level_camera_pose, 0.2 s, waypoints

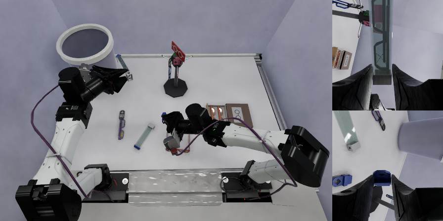R -5 698 344, -87 45 22, -37 -87 32, 28. L -155 516 447, 54 17 82, 0 -98 20, 30. Camera 851, 0 87 49, 100 0 0
R499675336413545522463413532028 L461629362554517582500402520030

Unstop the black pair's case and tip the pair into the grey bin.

R500674339419553526457417535000 L455623359545522587502403523000
